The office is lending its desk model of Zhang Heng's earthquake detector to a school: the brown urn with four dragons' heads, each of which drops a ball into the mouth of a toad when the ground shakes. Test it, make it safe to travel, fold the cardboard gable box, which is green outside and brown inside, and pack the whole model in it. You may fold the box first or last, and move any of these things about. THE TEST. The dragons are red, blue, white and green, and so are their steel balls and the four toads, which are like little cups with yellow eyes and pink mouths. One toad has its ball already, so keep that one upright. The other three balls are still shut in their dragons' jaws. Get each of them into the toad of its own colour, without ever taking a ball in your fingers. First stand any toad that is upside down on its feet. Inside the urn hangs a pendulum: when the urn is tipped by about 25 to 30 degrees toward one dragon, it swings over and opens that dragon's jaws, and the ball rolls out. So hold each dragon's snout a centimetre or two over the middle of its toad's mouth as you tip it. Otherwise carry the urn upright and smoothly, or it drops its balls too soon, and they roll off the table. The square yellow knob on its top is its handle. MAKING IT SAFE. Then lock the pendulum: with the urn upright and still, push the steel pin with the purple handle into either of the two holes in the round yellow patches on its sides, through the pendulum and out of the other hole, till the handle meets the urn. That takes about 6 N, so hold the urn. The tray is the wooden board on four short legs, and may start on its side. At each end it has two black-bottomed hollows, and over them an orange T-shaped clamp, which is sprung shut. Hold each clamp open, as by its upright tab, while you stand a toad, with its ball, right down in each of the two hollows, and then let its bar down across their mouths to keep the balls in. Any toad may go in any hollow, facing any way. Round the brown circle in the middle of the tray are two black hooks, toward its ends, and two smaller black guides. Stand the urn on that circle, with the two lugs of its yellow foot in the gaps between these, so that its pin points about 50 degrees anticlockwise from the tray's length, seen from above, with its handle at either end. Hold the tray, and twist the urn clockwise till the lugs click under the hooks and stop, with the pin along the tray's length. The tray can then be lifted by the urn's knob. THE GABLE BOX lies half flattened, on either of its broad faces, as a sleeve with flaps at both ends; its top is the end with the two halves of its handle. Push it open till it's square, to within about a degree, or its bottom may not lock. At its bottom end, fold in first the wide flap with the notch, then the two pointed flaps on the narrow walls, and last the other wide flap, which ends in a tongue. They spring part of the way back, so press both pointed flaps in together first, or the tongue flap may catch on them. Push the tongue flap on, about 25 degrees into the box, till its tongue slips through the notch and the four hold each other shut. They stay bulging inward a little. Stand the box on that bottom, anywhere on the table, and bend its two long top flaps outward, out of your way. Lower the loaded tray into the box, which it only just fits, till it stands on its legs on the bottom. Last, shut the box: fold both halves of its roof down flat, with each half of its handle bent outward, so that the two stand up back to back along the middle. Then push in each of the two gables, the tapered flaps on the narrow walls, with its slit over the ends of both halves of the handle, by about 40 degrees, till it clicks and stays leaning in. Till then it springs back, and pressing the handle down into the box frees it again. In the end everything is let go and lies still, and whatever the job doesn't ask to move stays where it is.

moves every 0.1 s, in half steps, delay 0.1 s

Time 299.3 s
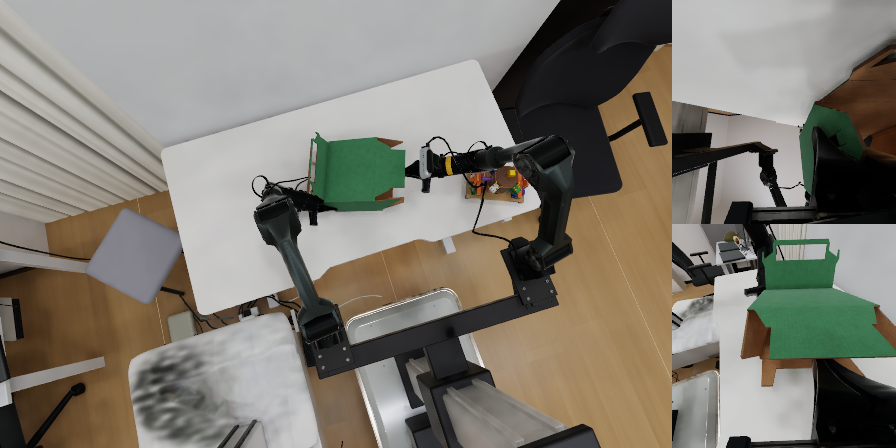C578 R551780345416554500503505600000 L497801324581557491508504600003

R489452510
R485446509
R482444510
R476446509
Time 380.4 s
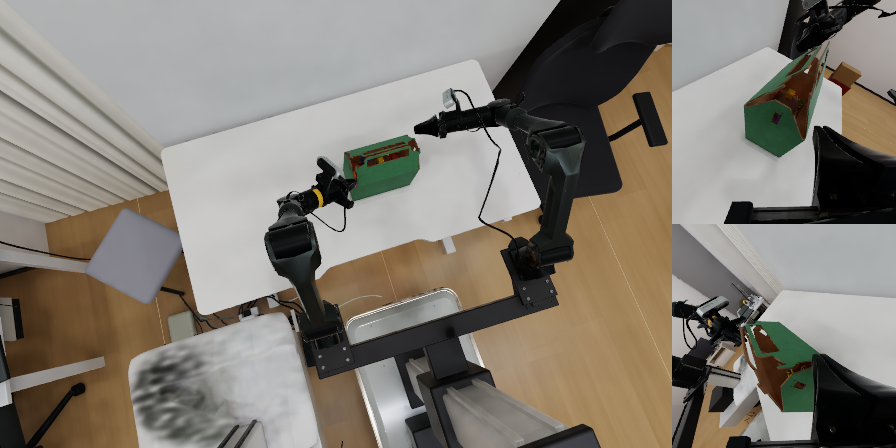C578 R559762372407536493519563575000 L511758334570550550569470434000

L500492496
L501492498
L501494498
L500496500
hold
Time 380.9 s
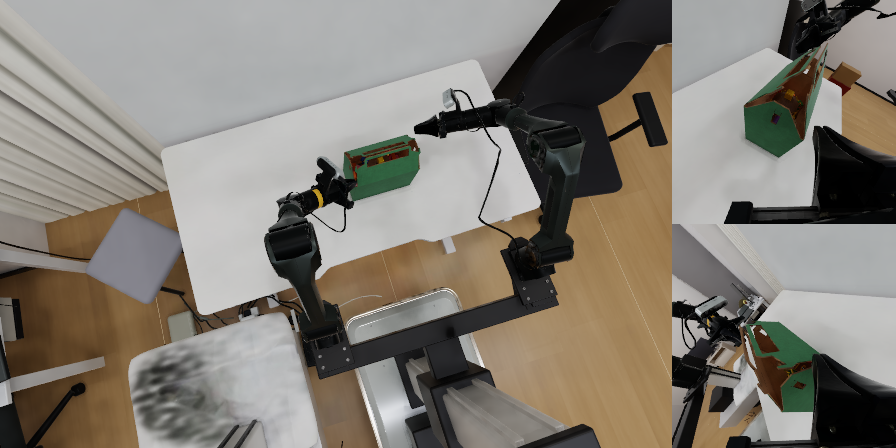C578 R559762372407536493519563575000 L511757334570550551569470434000

hold
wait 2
R495482496512490492540 L497500503509492513514
R492462490522480486540 L492498507518486524514
R491448487531474481540 L488500512523482535510
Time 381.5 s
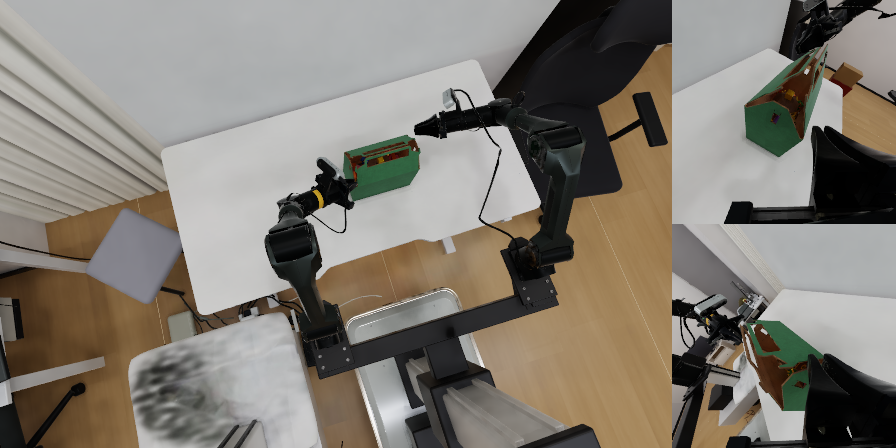C578 R559761372408538491517561577022 L511757333568551553571473435009

R490444489534474478540 L488502516525484540500
R491446491536476479540 L488504516521486545500
R490448493537478477537 L486504516518488546500
R489448495537478477520 L485502513516488547500
